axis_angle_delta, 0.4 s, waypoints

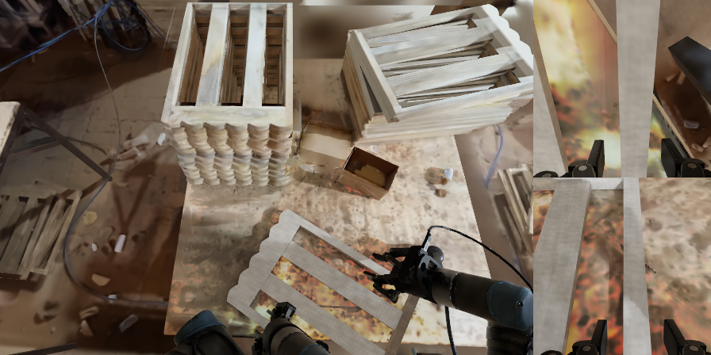R 309 -56 21, 34 55 -76, 85 -52 0, 51. L 162 225 21, 18 28 -94, -85 52 0, 50. Camera 193 206 832, 41 3 -91, 3 -100 -2

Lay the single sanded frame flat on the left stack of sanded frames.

right position: 0.1 -0.1 -0.2; rotation: -0.97 0.14 -0.17 0.2; gripper: 4.6
left position: 0.0 0.1 -0.2; rotation: 0.28 0.91 0.30 0.2; gripper: 4.6
